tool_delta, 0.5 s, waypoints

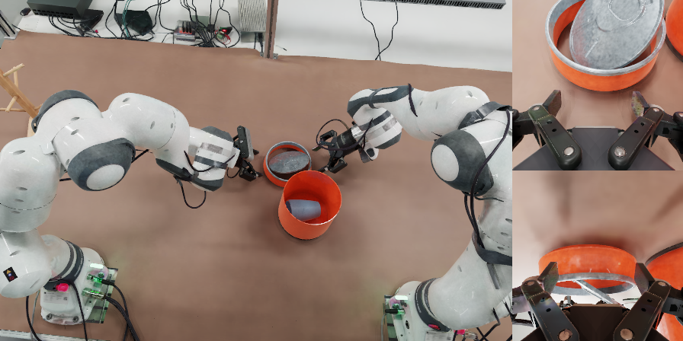R 243 1080 579, -68 72 -14, 17 -3 -98, 84. L 37 1099 570, 70 71 11, 16 0 -99, 84. Camera 1124, 2 90 45, 100 -2 0

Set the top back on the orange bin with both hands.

R514485516504497499500
